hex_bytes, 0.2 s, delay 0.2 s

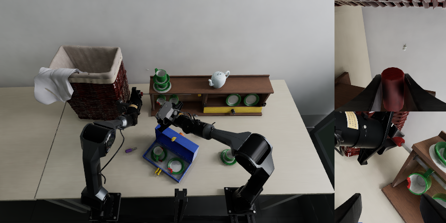R -46 796 526, -56 50 67, 62 -28 73, 65. L -181 847 678, 5 31 95, 1 -95 31, 23. Camera 998, -2 83 55, 100 3 0

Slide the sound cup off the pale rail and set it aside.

74C8F68FB5E17EEA005878078008007FF7FB7F1E0A
